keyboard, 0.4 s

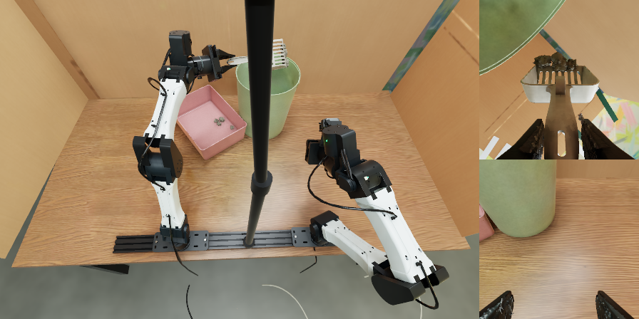R 245 600 420, -2 58 81, 100 0 2, 51. L -21 500 682, 88 18 45, -20 -70 68, 21. Camera 909, 0 86 52, 100 0 0

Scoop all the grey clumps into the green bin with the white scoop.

L> i9 e2 j5 x21
